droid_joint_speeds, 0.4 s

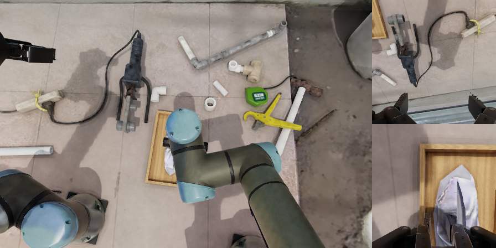R joints 115 -91 132 -132 -91 19, 291 2 52, 0 -1 -100, -11 99 0, 26. L joints 73 -127 113 -103 -81 -15, 369 350 397, 46 2 -89, -2 100 2, 88. Camera 170 -29 885, 24 6 -97, 23 -97 0

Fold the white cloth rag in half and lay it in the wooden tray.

[0.02, -0.12, -0.45, 0.58, 0.00, 0.02, 0.22, 0.00, 0.00, 0.00, 0.00, 0.00, 0.00, 0.00]
